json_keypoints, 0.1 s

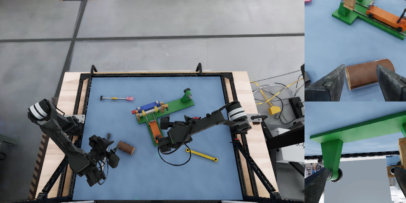R 38 -115 111, 81 -2 -59, 4 100 3, 79. L -113 211 102, 54 -57 -62, -64 -75 13, 36. Camera -301 10 1031, 42 1 -91, 0 -100 -1
{"right": {"points": [-59.1, -112.8, 181.4, 35.7, -164.4, 109.1, 40.1, -65.2, 112.3]}, "left": {"points": [-177.8, 279.5, 176.2, -130.8, 190.0, 105.6, -94.5, 232.5, 98.3]}}

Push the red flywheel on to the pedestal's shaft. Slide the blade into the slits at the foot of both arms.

{"right": {"points": [-60.2, -115.0, 178.4, 32.8, -169.1, 105.4, 39.6, -69.5, 108.5]}, "left": {"points": [-184.8, 280.3, 175.8, -137.0, 193.3, 102.9, -102.2, 236.4, 95.6]}}
